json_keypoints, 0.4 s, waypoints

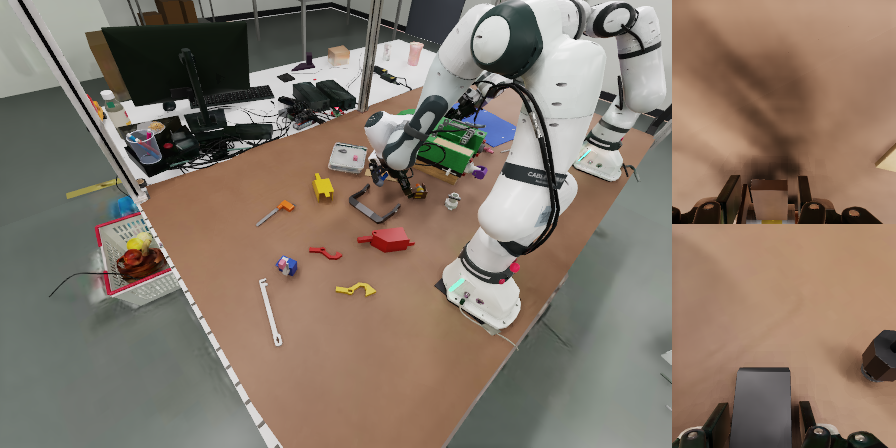R 594 -193 14, 42 48 -77, 75 -66 1, 53. L 375 353 20, -31 -43 -85, 81 -58 -1, 43. Camera -50 1170 752, 47 -48 -74, -66 -75 7
{"right": {"points": [543.7, -250.6, 106.2, 567.0, -169.4, 13.5, 621.9, -217.1, 14.0]}, "left": {"points": [412.5, 404.5, 122.3, 401.0, 334.9, 20.3, 349.5, 371.6, 20.6]}}

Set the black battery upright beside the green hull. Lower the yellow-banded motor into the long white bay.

{"right": {"points": [543.6, -250.6, 105.9, 566.8, -169.3, 13.3, 622.0, -217.3, 13.8]}, "left": {"points": [413.6, 403.9, 122.3, 402.4, 334.2, 20.2, 350.7, 371.2, 20.4]}}
